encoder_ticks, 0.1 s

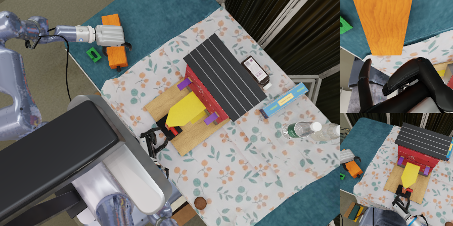R joints 23 -113 3 -78 -120 48 -121, 279 4 60, 90 0 -44, -10 97 -20, 37, tips -36 65 130, -37 123 136, -33 84 80, -50 84 71, -68 90 65. L joints -28 -63 9 -69 106 62 -22, 344 390 86, -19 -54 -82, 91 -41 6, 92, tips 46 37 129, 49 143 140, 39 83 80, 54 85 69, 70 91 59. Camera 247 -77 1108, 10 12 -99, 78 -62 0
2312,766,2082,1163,682,2598,667,37,-36,65,130,-37,123,136,-33,84,80,-50,84,71,-68,90,65,1732,1335,2149,1267,3251,2755,1795,92,46,37,129,49,143,140,39,83,80,54,85,69,70,91,59

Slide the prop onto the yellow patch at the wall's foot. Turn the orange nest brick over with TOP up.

2300,742,2078,1182,688,2627,711,44,-36,65,130,-37,123,136,-33,84,80,-50,84,71,-68,90,65,1736,1342,2150,1281,3250,2745,1842,99,46,37,129,49,143,140,39,83,80,54,85,69,70,91,59
